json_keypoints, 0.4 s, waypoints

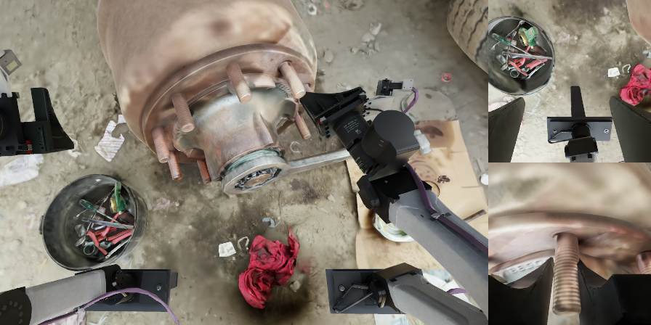R 384 -140 583, 92 40 -8, 4 -28 -96, 21. L 267 355 651, 47 0 -88, 2 -100 1, 87. Camera 68 -42 1060, 34 7 -94, 0 -100 -7
{"right": {"points": [273.7, -187.2, 591.8, 382.7, -133.9, 602.6, 384.4, -145.6, 563.0]}, "left": {"points": [210.6, 354.3, 757.1, 268.0, 301.1, 651.6, 266.2, 408.1, 651.0]}}

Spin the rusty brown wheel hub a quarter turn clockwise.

{"right": {"points": [270.2, -188.4, 592.4, 378.0, -129.4, 622.4, 381.8, -151.7, 545.3]}, "left": {"points": [169.7, 342.0, 747.4, 231.0, 303.2, 646.3, 227.3, 368.3, 640.3]}}
